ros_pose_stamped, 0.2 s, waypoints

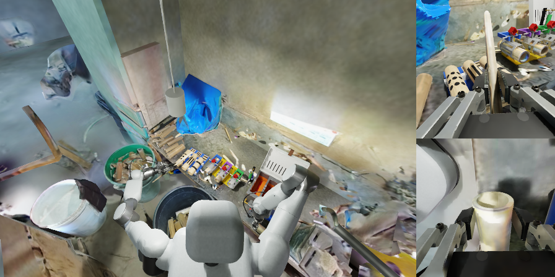R 252 -327 30, -14 -16 -98, 76 -65 0, 48. L 647 294 160, 50 -83 -24, -85 -52 0, 15. Camera -110 18 1335, 67 2 -74, 4 -100 1
right_pose: {position: {x: 0.2522, y: -0.3270, z: 0.0303}, orientation: {x: 0.904, y: 0.415, z: -0.095, w: 0.043}}
right_gripper: {position: 0.0482}
left_pose: {position: {x: 0.6471, y: 0.2942, z: 0.1597}, orientation: {x: 0.688, y: -0.385, z: 0.535, w: 0.302}}
left_gripper: {position: 0.0149}

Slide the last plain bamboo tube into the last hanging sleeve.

right_pose: {position: {x: 0.2499, y: -0.3165, z: 0.0684}, orientation: {x: 0.904, y: 0.414, z: -0.094, w: 0.044}}
right_gripper: {position: 0.0049}
left_pose: {position: {x: 0.6470, y: 0.2943, z: 0.1596}, orientation: {x: 0.688, y: -0.385, z: 0.536, w: 0.302}}
left_gripper: {position: 0.0000}
